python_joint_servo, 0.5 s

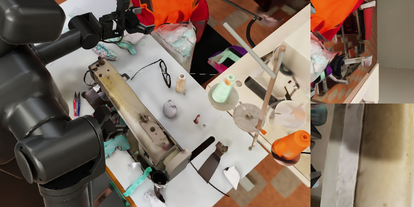R joints 26 -29 56 -111 -19 -2 -57, 214 -60 79, 86 1 -51, 1 -100 0, 52. L joints 0 9 -4 -89 9 12 -5, 569 225 150, 95 -16 -26, -16 -99 3, 107. Camera 48 -454 1085, 27 33 -90, 78 -63 0
right.servo_j([0.445, -0.504, 0.976, -1.930, -0.333, -0.035, -0.995])
right.gripper.move(0.052)
left.servo_j([-0.005, 0.164, -0.076, -1.549, 0.159, 0.210, -0.083])
left.gripper.move(0.107)

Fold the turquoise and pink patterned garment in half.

right.servo_j([0.437, -0.478, 0.935, -1.958, -0.345, 0.035, -0.977])
right.gripper.move(0.042)
